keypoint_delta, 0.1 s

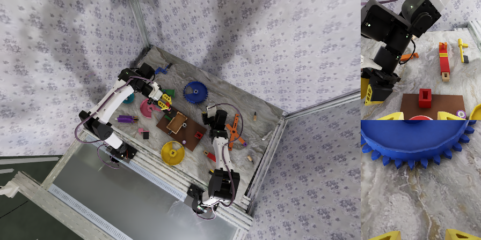R 172 860 248, -19 68 71, 97 3 24, 26. L -59 637 223, 82 25 -51, -53 1 -85, 19. Camera 942, 0 97 23, 100 0 0

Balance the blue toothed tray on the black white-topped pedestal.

R483493543509495511510493507 L499496498510501518490501485
